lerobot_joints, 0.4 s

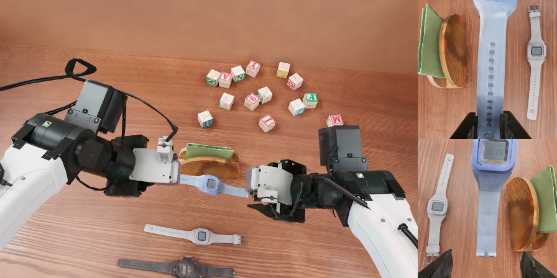R joints 7 84 58 -41 -43 -80, 300 -92 171, 19 71 -68, 96 0 26, 48. L joints -15 86 71 -55 26 73, 301 94 195, 19 -50 -84, -98 -1 -22, 16. Camera 40 -17 805, 50 3 -87, 10 -99 2
{"right_j1.pos": 7.5, "right_j2.pos": 84.1, "right_j3.pos": 58.3, "right_j4.pos": -41.2, "right_j5.pos": -42.9, "right_j6.pos": -79.7, "right_grip.pos": 53, "left_j1.pos": -15.2, "left_j2.pos": 86.3, "left_j3.pos": 71.2, "left_j4.pos": -55.1, "left_j5.pos": 25.6, "left_j6.pos": 73.1, "left_grip.pos": 17}

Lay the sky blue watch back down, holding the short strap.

{"right_j1.pos": 10.3, "right_j2.pos": 85.6, "right_j3.pos": 55.5, "right_j4.pos": -35.4, "right_j5.pos": -41.4, "right_j6.pos": -74.9, "right_grip.pos": 53, "left_j1.pos": -15.2, "left_j2.pos": 86.3, "left_j3.pos": 71.2, "left_j4.pos": -55.1, "left_j5.pos": 25.6, "left_j6.pos": 73.1, "left_grip.pos": 0}
